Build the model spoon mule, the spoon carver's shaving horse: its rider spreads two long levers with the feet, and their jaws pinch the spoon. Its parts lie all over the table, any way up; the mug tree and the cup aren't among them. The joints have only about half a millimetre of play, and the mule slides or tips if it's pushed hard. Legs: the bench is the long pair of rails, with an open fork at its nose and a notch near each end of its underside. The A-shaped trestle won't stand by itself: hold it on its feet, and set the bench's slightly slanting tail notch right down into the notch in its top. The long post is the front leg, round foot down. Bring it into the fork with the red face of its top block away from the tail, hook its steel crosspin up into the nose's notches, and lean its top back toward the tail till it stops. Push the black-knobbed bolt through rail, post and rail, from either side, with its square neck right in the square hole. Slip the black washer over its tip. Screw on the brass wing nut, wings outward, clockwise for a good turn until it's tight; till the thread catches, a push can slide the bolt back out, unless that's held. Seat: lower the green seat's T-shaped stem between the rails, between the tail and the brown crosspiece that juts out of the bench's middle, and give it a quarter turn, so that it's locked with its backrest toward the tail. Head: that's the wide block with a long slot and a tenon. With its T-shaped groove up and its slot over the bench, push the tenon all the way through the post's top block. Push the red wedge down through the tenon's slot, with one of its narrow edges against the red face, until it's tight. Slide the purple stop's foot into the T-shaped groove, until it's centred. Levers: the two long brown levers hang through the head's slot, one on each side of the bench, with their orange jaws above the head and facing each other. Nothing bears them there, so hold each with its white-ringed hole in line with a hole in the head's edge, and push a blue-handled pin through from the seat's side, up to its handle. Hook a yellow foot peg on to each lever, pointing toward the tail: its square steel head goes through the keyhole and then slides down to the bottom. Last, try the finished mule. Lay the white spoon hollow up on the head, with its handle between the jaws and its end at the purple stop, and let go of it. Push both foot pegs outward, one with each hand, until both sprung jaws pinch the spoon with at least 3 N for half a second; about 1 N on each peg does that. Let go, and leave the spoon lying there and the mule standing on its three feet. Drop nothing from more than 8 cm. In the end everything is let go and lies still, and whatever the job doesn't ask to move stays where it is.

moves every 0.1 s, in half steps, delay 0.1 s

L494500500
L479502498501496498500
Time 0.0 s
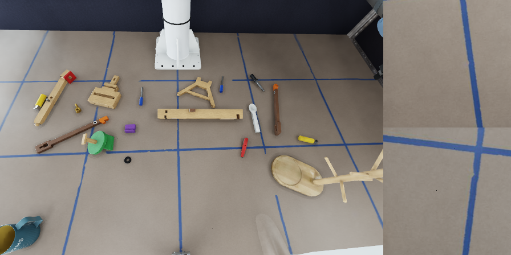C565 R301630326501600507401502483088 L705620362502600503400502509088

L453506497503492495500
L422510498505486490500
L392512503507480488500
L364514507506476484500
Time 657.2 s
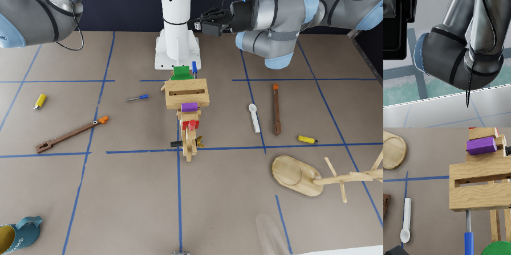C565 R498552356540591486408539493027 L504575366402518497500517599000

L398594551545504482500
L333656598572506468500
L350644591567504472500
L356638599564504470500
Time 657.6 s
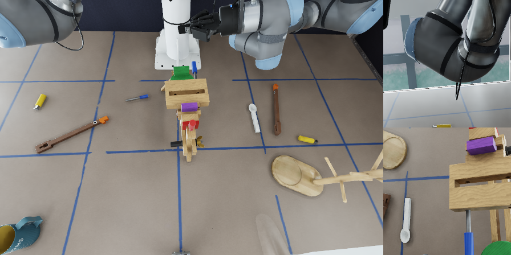C565 R498552356540591486408539493027 L494583371403524501502503600000

L405594572544502479500
L440560549527502486500
L467534529514502492500
L486518515507502496500
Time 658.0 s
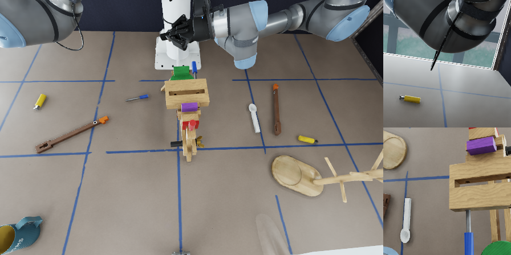C565 R498552356540591486408539493027 L480596381406532508502482598000

L493510506
L499508502
L500506500
hold
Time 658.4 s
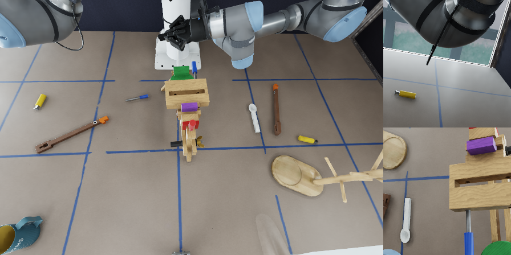C565 R498552356540591486408539493027 L479597382406533509503480598000

hold
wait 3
L479524515508500491500
L441572547522500477500
L421598565530502468500
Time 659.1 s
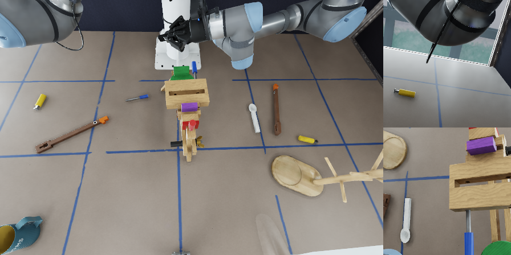C565 R498552356540591486408539493027 L478599382407534510502479598000

L430586560527502471500
L451562546519502480500
L473536527511500486500
L486518515506500492500
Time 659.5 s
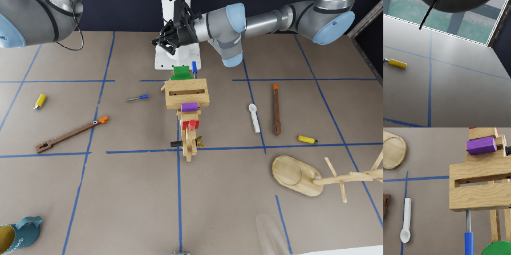C565 R498552356540591486408539493027 L470608389411543514500468595000

L492510509
L495504504
hold
hold
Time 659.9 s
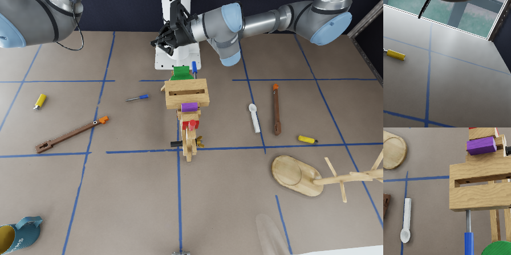C565 R498552356540591486408539493027 L469610390412545515499467594000

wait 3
L499502498
L491512492499498496500
L476528482498496488500
L462548470496494480500
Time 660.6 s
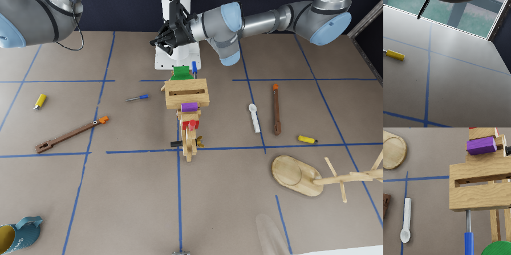C565 R498552356540591486408539493027 L468610390412546515499467594000

L446568460495492470500
L436586452493490462500
L430602446493490454500
L429612444490490447500
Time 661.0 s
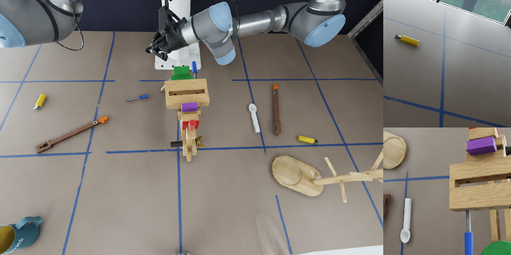C565 R498552356540591486408539493027 L462617386417555511492469595000

L435620444488492439500
L442620446489494434500
L454618451488496431500
L468610457489498428500
